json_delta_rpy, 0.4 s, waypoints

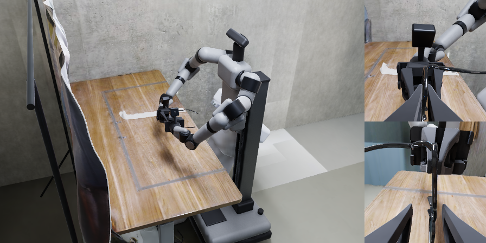R 357 -26 161, -3 100 0, 100 3 6, 34. L 361 -1 210, -11 -99 0, -99 11 0, 6. Camera 856 1487 1252, -29 -77 -56, -94 35 0

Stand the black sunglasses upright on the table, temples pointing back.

{"right": {"position": {"x": 6.6, "y": -0.8, "z": -26.8}, "rotation": {"roll": -0.6, "pitch": -0.1, "yaw": 2.3}}, "left": {"grip": 0.00}}
